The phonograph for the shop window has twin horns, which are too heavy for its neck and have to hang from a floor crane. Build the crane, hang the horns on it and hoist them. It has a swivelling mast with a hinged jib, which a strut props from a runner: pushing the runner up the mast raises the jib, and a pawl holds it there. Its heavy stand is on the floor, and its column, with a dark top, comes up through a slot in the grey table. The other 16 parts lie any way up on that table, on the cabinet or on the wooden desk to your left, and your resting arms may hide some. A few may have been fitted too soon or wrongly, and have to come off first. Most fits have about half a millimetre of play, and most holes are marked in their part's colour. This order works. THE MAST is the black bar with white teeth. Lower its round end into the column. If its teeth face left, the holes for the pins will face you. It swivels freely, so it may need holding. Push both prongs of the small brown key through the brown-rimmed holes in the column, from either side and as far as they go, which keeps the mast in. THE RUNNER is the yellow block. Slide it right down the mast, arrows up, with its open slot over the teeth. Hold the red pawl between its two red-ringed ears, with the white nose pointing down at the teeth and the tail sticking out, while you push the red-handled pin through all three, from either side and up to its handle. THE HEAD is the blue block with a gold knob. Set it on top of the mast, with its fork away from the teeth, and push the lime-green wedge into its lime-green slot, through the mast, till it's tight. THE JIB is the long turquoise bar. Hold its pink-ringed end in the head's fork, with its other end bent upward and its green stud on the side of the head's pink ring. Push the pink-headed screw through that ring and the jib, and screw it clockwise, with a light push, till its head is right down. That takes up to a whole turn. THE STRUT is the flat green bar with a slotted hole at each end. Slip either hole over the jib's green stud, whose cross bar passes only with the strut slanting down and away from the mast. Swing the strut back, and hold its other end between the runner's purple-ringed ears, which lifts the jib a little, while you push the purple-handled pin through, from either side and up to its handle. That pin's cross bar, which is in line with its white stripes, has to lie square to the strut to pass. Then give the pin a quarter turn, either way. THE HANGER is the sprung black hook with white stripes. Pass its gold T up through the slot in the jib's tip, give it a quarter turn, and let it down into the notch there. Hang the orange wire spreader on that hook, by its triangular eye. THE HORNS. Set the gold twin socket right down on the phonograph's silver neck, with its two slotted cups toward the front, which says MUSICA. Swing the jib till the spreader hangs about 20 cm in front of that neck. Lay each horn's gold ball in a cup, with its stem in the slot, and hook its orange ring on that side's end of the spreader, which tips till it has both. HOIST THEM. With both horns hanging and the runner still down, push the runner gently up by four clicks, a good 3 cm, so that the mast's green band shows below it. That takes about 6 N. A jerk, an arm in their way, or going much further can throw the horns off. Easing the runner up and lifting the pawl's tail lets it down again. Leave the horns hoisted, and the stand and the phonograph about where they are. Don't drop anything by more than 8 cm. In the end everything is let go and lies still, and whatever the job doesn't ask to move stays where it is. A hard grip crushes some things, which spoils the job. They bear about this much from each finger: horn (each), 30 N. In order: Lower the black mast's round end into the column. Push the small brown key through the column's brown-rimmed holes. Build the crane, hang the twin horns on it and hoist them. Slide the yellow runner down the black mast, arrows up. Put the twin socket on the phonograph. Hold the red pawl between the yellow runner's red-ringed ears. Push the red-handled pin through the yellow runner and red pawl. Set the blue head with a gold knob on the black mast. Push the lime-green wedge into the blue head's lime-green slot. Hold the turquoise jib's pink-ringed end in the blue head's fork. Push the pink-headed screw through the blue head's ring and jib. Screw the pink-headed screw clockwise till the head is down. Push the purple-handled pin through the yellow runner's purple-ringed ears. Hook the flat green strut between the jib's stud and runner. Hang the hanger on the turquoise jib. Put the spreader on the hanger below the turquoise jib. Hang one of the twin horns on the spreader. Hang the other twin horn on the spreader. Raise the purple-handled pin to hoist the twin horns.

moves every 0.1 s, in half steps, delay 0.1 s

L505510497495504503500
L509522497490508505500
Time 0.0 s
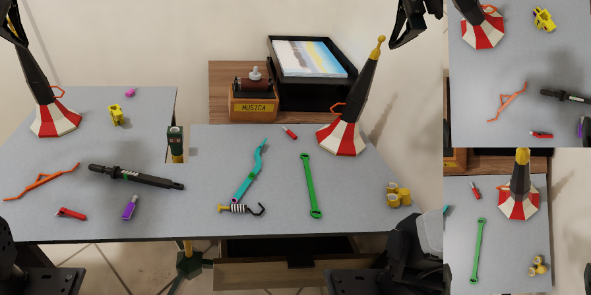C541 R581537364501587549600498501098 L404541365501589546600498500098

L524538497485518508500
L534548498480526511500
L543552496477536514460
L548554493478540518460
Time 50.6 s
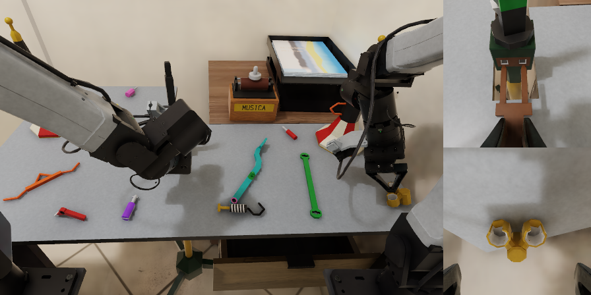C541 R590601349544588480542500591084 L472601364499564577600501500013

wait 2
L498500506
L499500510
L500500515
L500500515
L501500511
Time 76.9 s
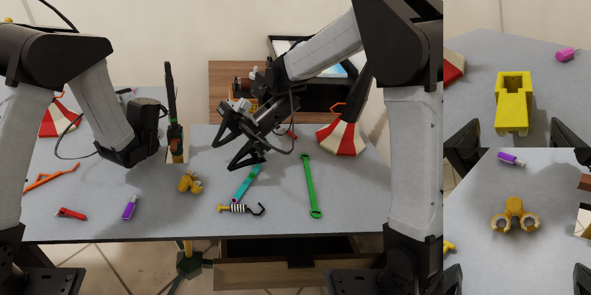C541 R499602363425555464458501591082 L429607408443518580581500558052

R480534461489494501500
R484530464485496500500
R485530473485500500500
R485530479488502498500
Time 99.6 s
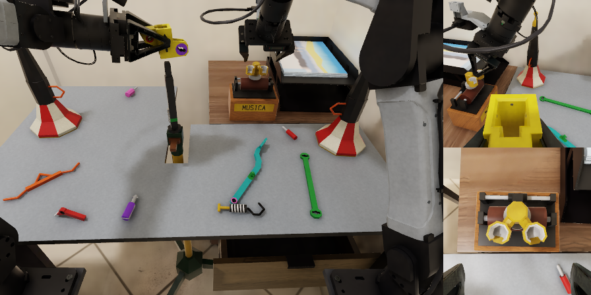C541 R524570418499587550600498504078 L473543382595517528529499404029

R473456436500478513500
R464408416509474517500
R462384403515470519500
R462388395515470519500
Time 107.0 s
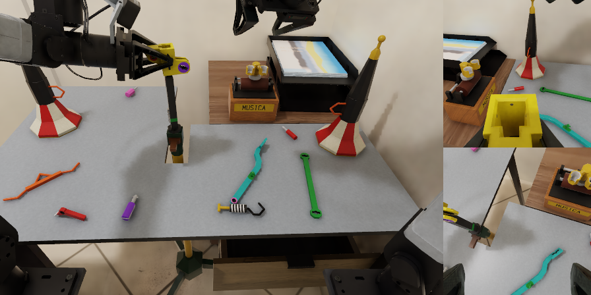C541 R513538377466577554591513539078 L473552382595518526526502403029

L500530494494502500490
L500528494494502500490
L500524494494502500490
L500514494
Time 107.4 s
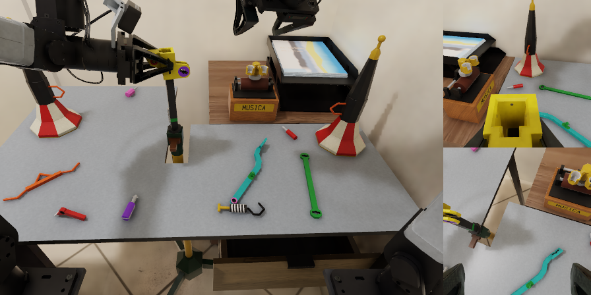C541 R513538377466577554591513539078 L473555382595519525526500403029

L501506496
L501502496
hold
hold
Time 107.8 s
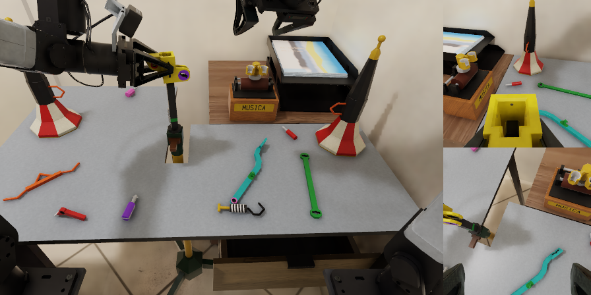C541 R513538377466577554591513539078 L473556381595519525525499403029

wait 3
L501502498
L501504498
L500510500500500500490
L497518503498498501490
L497534503
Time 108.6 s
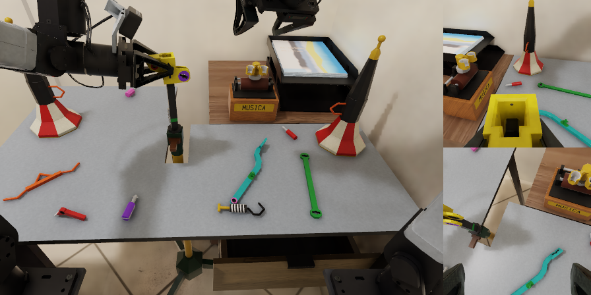C541 R513538377466577554591513539078 L473558381595519525525500403029

L497548503497496503490
L496566505497496503490
L496574505497496503490
L496580505495496503490
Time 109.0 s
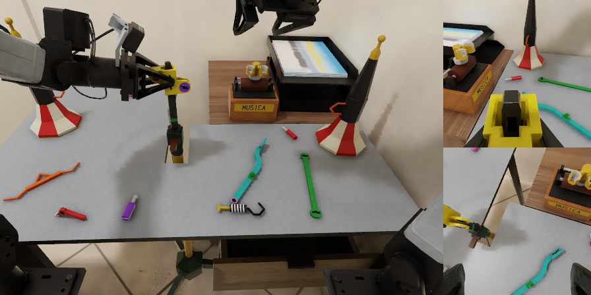C541 R513538377466577554591513539078 L473566381595519525526499403029

L497576503497496503490
L495574503497496503490
L496568501497496503490
L498554501495496503490
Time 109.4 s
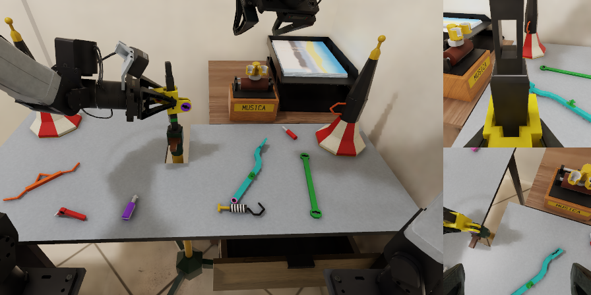C541 R513538377466577554591513539078 L473578381595520525526500403029

L498546501
L498538501
L498536501
L498532499
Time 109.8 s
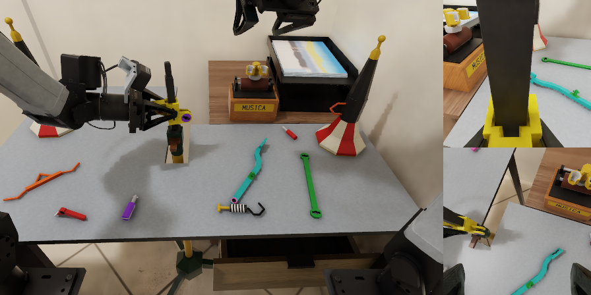C541 R513538377466577554591513539078 L473584381594520526526499404029

L498526499
L498524499
L498526499
L498524499
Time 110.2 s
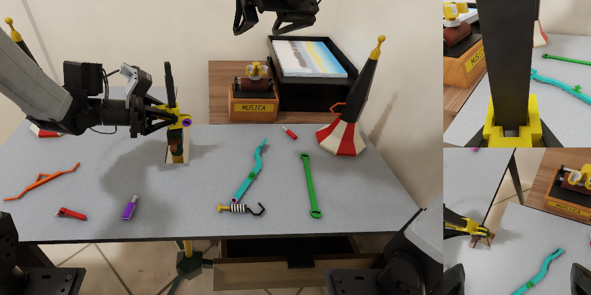C541 R513538377466577554591513539078 L473586381594520526526500404029

L499516498498500501490
L500510494496502501490
L502510494
L500510494
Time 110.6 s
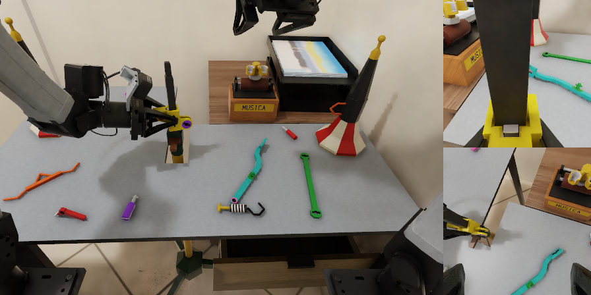C541 R513538377466577554591513539078 L473587381595520526526500404029

L500510494
L500510494
L500510494
L500510494
L500510494
L500510494
L500510494
L502508494
L501508496
L499508496
L499506496
L501506496
L501506496
L499506496
L499506498
L499506496
L501506496
L501506496
L499506496
L499504498498500499490
L500500500500500500490
L501502498500500500522
L500502500500500500522
L500500500500500500519
L499476516511496499500
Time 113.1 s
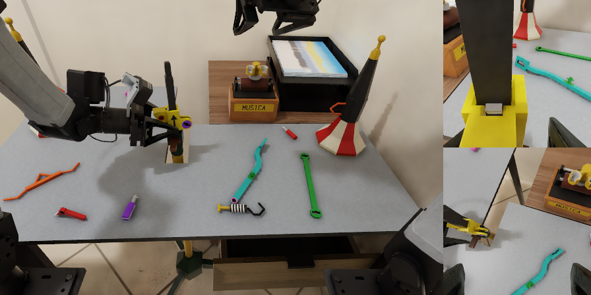C541 R513538377466577554591513539078 L473591379595522523525494403050

L501474517513496500500
L501474517513496500500
L494464515515498498500
L485456510518500497500
L474454503518500497500
L463454499516500496500
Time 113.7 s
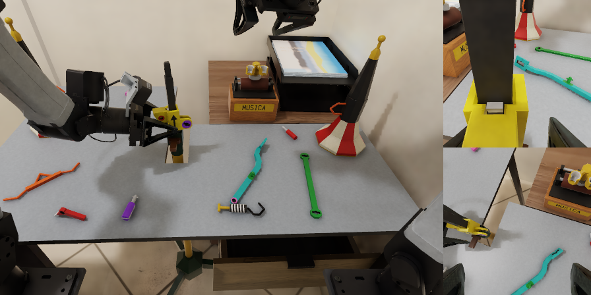C541 R513538377466577554591513539078 L472589379595521522524495403050

L455466497513500500500
L458478494510498501500
L464478495514498502500
L471480498514498502500
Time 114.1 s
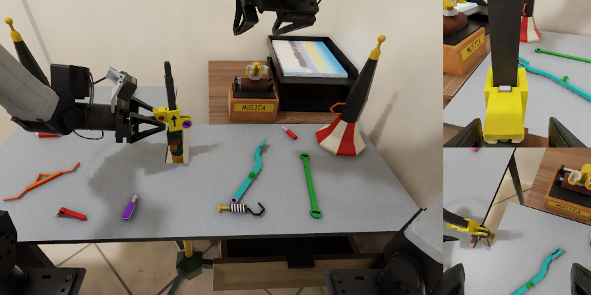C541 R513538377466577554591513539078 L465587377595520523525494403050

L475480501514498502500
L477482501512498502500
L477484501512498502500
L477484501512498502500
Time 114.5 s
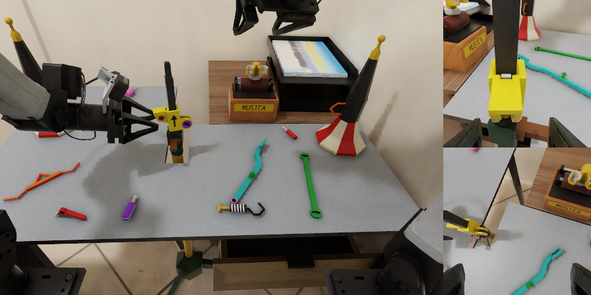C541 R513538377466577554591513539078 L462587377595521523525494403050

L479482500512498503500
L485482502512498502500
L490478505514498502500
L493482508514498502500
